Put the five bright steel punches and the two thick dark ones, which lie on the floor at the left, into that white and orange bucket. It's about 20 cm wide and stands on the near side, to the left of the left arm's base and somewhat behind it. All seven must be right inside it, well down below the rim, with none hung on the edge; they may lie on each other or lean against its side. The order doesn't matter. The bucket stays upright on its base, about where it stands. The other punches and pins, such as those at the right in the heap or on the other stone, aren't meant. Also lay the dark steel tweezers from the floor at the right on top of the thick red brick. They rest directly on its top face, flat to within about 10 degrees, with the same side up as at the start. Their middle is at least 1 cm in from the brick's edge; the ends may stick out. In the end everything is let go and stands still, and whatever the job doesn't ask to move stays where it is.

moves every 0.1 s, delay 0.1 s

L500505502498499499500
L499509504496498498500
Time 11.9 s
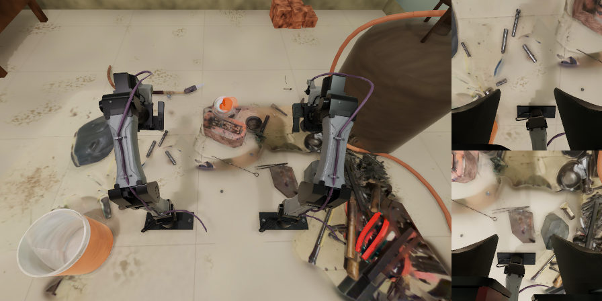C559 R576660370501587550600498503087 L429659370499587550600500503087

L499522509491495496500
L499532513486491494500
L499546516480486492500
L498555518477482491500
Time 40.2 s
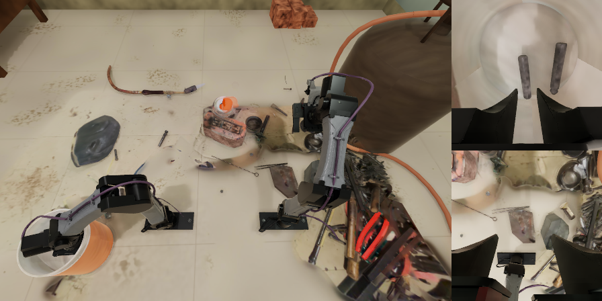C559 R576660370501587550600498503087 L367721272465594496489500599030

L493452498501499505500
L487430496499499508500
L486416496499499509500
L486408497498499512500
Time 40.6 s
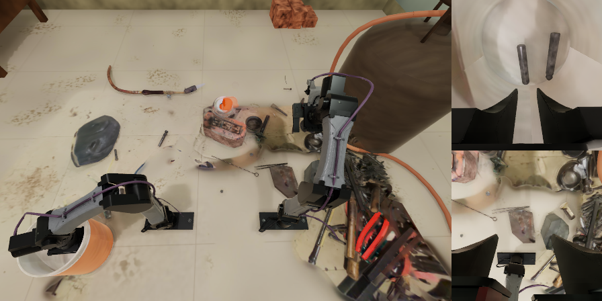C559 R576660370501587550600498503087 L369710273471596498489499599030

L486406498498499513500
L486417508498504512500
L482427516498509511500
L477449533498517507500
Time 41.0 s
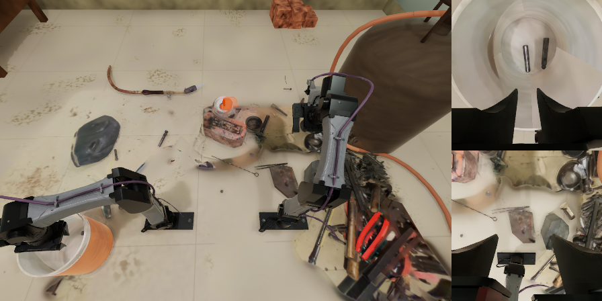C559 R576660370501587550600498503087 L366682272463593495490501600030

L473462546497524506500
L472477561495531505500
L473485569494535505500
L479492574494536504500
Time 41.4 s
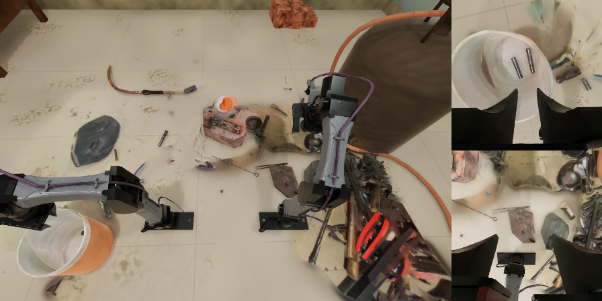C559 R576660370501587550600498503087 L357672289460591503517504598030

L483496574494535503500
L490500574495532502500
L494503574496530501500
L501507573496527500500
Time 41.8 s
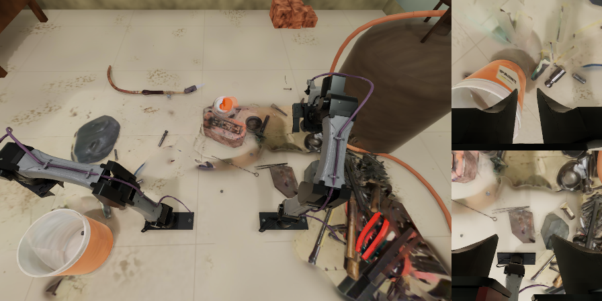C559 R576660370501587550600498503087 L351675316464592515554507584030

L505509573497525499500
L511511572497523499500
L516512571498522499500
L522512570498522499505
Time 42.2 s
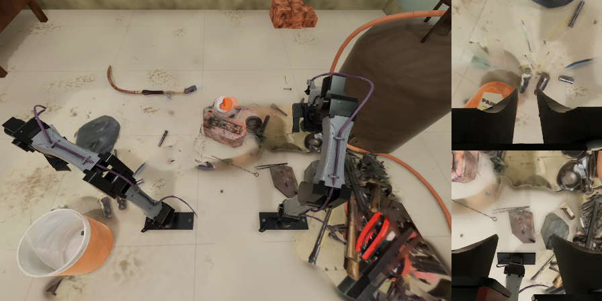C559 R576660370501587550600498503087 L354682342475595521576506564030

L525511569498522500505
L530512567498522500505
L534513566499522500500
L539513562499521500500
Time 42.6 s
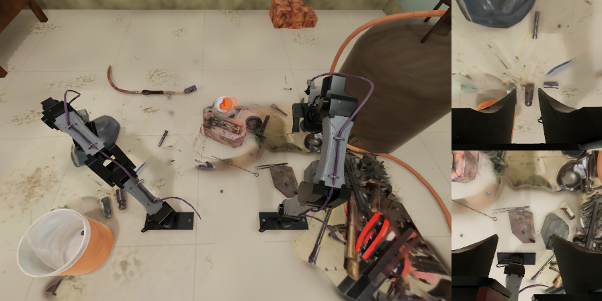C559 R576660370501587550600498503087 L365689366486597522591503542036

L542513561499521500500
L547514558499521500500
L550514555499521500500
L554515550499520500500
